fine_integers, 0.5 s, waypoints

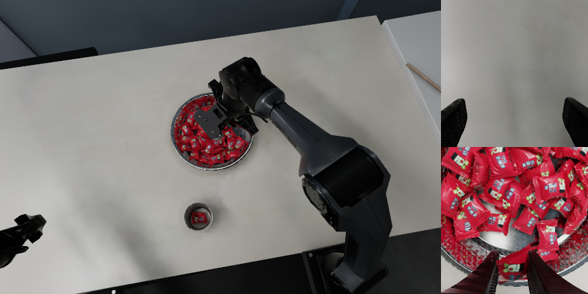R 406 -116 93, 9 4 -99, 88 47 10, 24. L 202 367 160, 42 4 -91, 40 -90 14, 84. Camera 115 -43 760, 31 -5 -95, -18 -98 -1
40631,-11632,9328,15766,26428,1227,2434,20219,36654,15983,29422,6740,6604,8363

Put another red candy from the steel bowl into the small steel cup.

29764,-5965,10509,23076,20761,492,1972,20194,36655,15974,29434,6749,6598,8404
